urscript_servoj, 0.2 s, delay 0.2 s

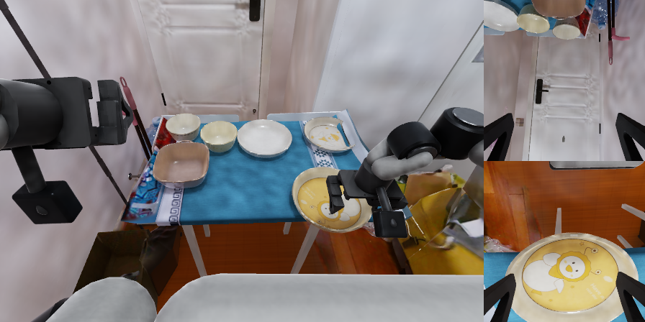R joints -5 74 -7 -142 -23 -50 -91, 347 -180 103, -1 1 -100, 1 100 1, 89. L joints 51 70 127 -141 7 -66 -68, 322 257 360, 80 -1 -60, -2 100 -5, 89. Torso joints 560. Base. Camera 63 60 547, 69 0 -72, 1 -100 0
servoj([-0.0845, 1.2982, -0.1295, -2.4821, -0.4018, -0.8694, -1.5936]) # right
rq_move(2) # right
servoj([0.8923, 1.2301, 2.2211, -2.4578, 0.1165, -1.1574, -1.1847]) # left
rq_move(2) # left
set_torso([0.560])
set_base([0.000, 0.000, 0.0000])

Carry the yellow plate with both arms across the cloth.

rq_move(3) # left
set_base([0.017, -0.009, 0.0000])
